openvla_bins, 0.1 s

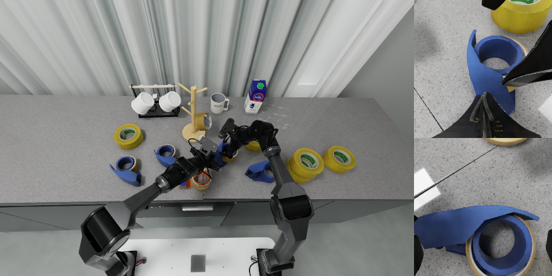R 90 29 795, -45 25 86, 51 -72 47, 99. L 26 73 775, 46 -14 88, 79 52 -33, 0. Camera 783, 4 -57 -82

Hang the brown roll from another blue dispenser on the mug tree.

126 129 126 126 125 129 255 128 128 128 128 128 128 0
